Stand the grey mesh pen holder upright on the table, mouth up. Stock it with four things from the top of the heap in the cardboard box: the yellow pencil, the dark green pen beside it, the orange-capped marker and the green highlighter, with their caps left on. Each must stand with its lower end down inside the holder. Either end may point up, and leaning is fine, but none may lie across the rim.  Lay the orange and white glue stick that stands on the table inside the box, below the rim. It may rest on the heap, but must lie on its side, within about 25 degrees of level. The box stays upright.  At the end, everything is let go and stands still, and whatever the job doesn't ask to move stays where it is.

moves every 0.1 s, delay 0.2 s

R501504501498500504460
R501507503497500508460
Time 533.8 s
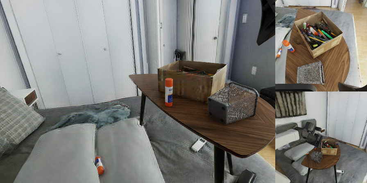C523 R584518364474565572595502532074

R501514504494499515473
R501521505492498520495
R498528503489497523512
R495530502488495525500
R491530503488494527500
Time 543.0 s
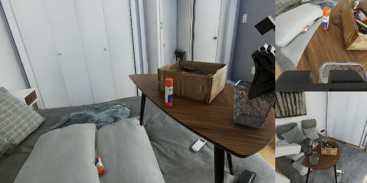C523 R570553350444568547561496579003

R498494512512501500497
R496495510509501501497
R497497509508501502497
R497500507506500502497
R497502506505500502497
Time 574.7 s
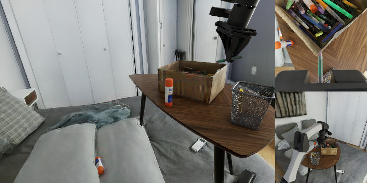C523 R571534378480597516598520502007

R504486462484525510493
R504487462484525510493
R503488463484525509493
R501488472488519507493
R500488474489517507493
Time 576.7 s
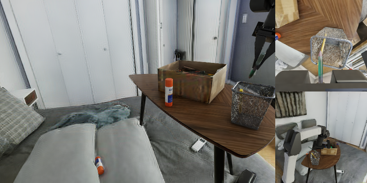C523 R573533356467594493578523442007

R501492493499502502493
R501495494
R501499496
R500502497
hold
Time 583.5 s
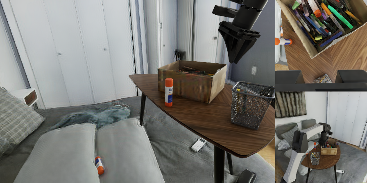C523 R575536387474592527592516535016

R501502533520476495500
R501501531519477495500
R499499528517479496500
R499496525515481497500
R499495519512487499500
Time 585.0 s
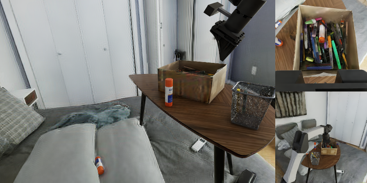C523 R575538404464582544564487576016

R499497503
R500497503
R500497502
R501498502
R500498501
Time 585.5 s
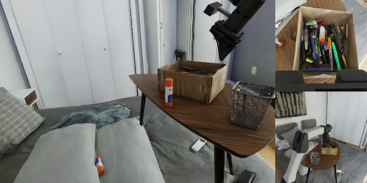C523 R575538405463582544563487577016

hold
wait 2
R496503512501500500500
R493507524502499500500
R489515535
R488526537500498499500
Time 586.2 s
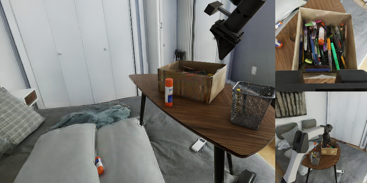C523 R574536410462579548563484576016

R490530529498498498500
R492537521496498497500
R493540515496498498500
R496531509496499498500
R496534509497499498500
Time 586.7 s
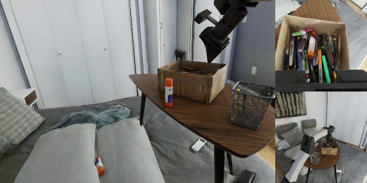C523 R571546422462579548561483577016

R495532512
R495527511
R495527511
R495525510
R496518509
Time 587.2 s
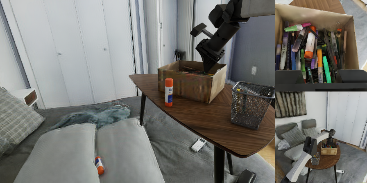C523 R570557425462581545561484578016

R496517508
R496518506
R496520505
R497521504498500499500
R498522503
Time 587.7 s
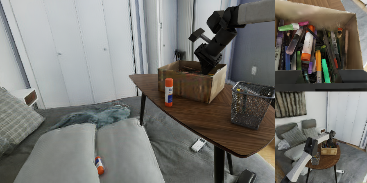C523 R569560427462580547561483578016

R498523502497500499500
R498521501
R497517502
R497513502
R497511502
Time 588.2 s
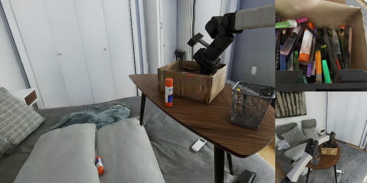C523 R569565428462581546561484578016

R497509501
R497509501
R497509501
R498509501
R499509501
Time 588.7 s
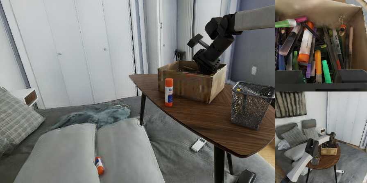C523 R569565428462581546561484578016

R499506500
R499503500
R499503500
R499503500
R499503500
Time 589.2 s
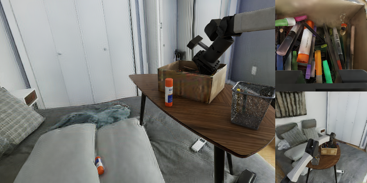C523 R569567429462581545561484578016

R499503500
R499503500
R499503500
R499502500
R500503501500500500483
R500503500500500500483
R501502501500500499491
R502502500499501499491
R503503498499501499491
R501489498501500500491
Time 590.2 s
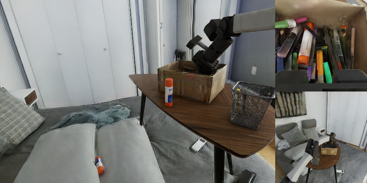C523 R568567430462580546561484578009

R498475500504500501491
R497451501509500503491
R495428502514500504491
R496408499516502506491
R496411500515502506491
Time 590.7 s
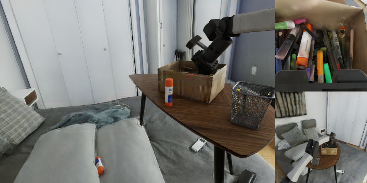C523 R568566430462580547561483578009

R498425500513502505491
R500428495510504506491
R504445480501509506491
R506451467493514507491
R508454456488518508491
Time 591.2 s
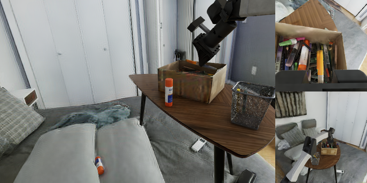C523 R566548430461572557565478573009

R508458450485520508491
R509464447483521508491
R510470445482521508491
R511474444480522508491
R511475443480522508491
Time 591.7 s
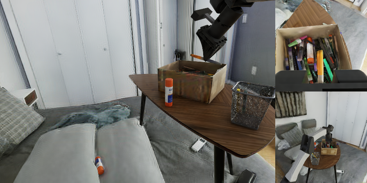C523 R568541419467578553580493560009

R511473444481522508491
R510472443481522508491
R510470444481522509491
R510470444482522509491
R510472443481522509491
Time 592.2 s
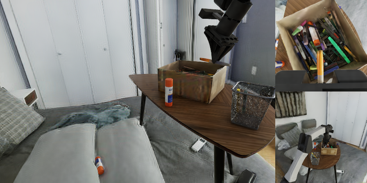C523 R570540404473587540592512538009

R509472443481522509491
R509472445481522509491
R510472445481522510491
R510473444481522510491
R509472444481522510491
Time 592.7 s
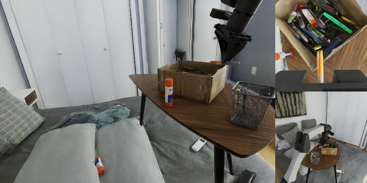C523 R572538388475593526597523510009

R507472445482522510491
R506472446482522510491
R506474445482522510491
R505474447482523510491
R504476459487517508491
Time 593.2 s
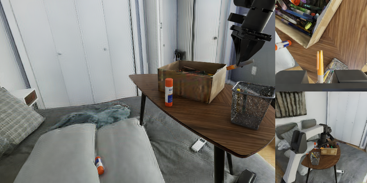C523 R575536372473596510593529479009

R502476463489516508491
R501478465490514508491
R502480463490514508491
R502479471493511507491
R502478475495510506491
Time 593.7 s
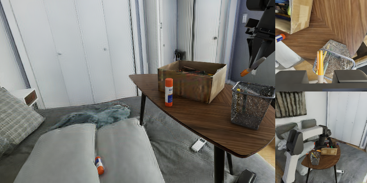C523 R576535361469595499586528457009

R501479477495509506491
R501480476495508505491
R501481476495508505491
R501481477496508505491
R502481477496508505491
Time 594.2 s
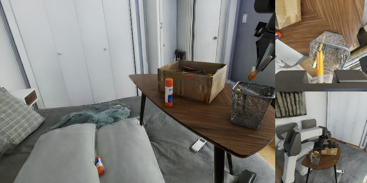C523 R577535356466594494581526447009

R502480478497508505491
R501480481498506505491
R501481484499504504491
R500482486500503504491
R500482487500503503491
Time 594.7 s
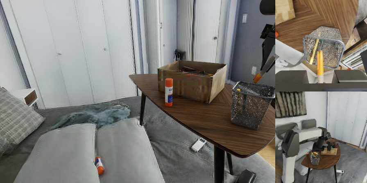C523 R577534353464593493577526442009

R501483487500503503491
R501482487500503503491
R501484488500502503491
R500489491
R499495495
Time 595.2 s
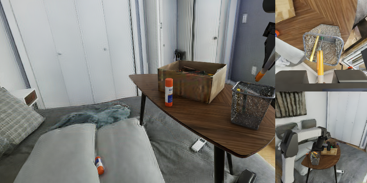C523 R577531351462592494576527440009

hold
R500502501
R500502502
R500502501
R500502501
R500502501
R500502502
R500502501
R500502501
R500502501
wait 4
R500511503497500498491
R500519505494500496491
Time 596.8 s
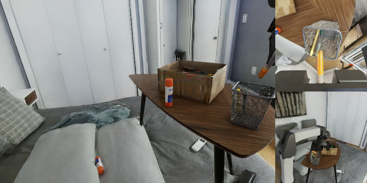C523 R577529350460592493575528440009

R499531507491500495491
R500538510489500493491
R499539510489500492491
R499534510491500493491
R499526510494500494491
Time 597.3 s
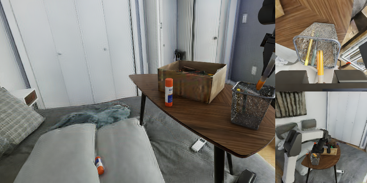C523 R577541352465591480576515436009

R500513509499500496491
R500509510501500496491
R499507510501500496491
R498509510501500496491
R498510509500499497491
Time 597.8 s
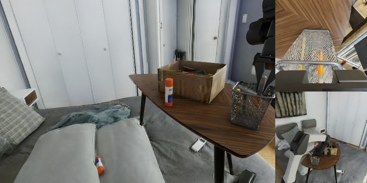C523 R577549353469591471576505435009

R499509509500499497491
R499507509
R499506509501500497491
R499505508501500497491
R499503508
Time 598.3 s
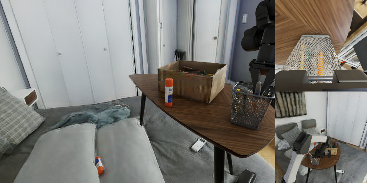C523 R577554354472590467576500435009

R499501506
R499499506
R499498506503499499491
R499498506503499499491
R499498506503499499491
R499499504
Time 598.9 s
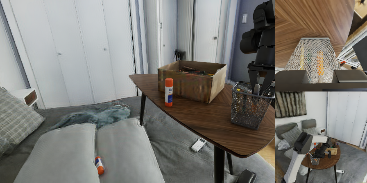C523 R577555355473590467576499435009

R500500502
hold
hold
hold
hold
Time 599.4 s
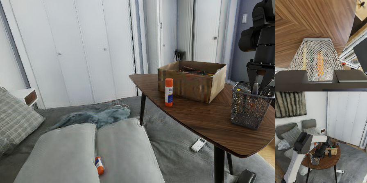C523 R577554355474591468577500436009

R500500501500500500514
R500500501500500500508
R500500501500500500508
R500500500500500500494
hold
hold
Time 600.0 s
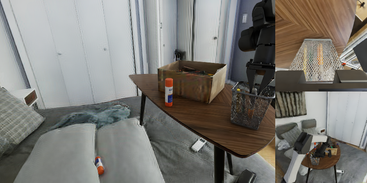C523 R577554356474591469577500436016

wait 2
R499485498504500503500
R498471497509500505500
R497453499516498508500
R495437500522496510500
R495443506524490509506
R496456512524485507506
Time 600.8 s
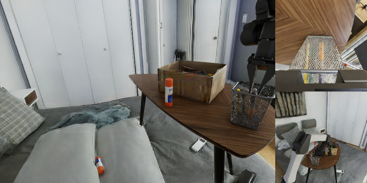C523 R576546356471593478577509437017

R499475517521481503500
R500487518519479500500
R501493521519477498500
R503499526519477496500
R504504528519477495500
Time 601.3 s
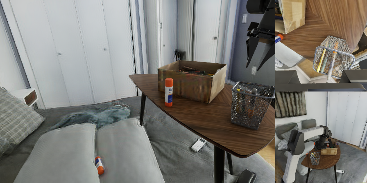C523 R575534363468595499586528458023

R505505528519477494500
R504503528520476495500
R504501530520476495500
R503500531521476495500
R503501532521476494500
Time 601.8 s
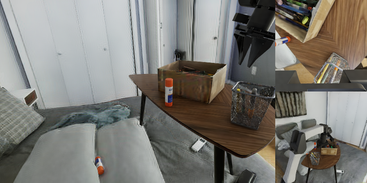C523 R576535373472595512595529488023

R503501532521476494500
R502501533521476494500
R503500533521476495500
R502500534521476495500
R502499534521475495500
